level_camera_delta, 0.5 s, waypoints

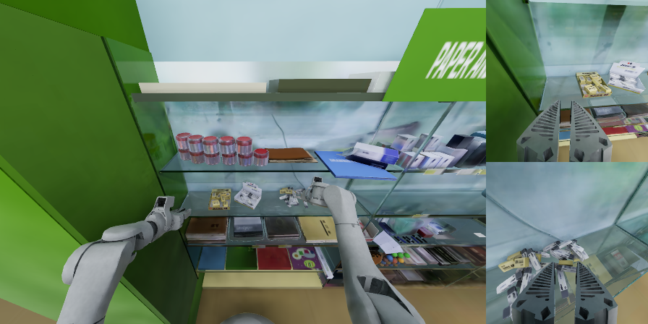R 396 596 604, 30 70 65, 91 0 -42, 53. L -280 540 461, 8 59 81, 100 0 -10, 25. Base. Camera 638, 0 50 87, 100 0 0

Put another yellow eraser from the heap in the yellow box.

R505511517501501500475 L500500500500500500501 B500500500
